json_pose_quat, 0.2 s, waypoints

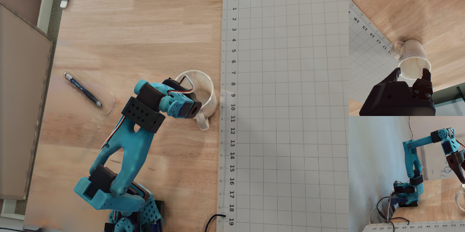R 199 -112 126, 24 -14 -96, 56 83 2, 44. Camera 7 -250 742, 25 25 -94, 9 -97 -23
{"arm": {"position": [0.199, -0.112, 0.126], "rotation": [0.138, 0.289, 0.947, -0.033], "gripper": 0.044}}

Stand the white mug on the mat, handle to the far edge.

{"arm": {"position": [0.207, -0.126, 0.125], "rotation": [0.120, 0.225, 0.966, -0.041], "gripper": 0.034}}
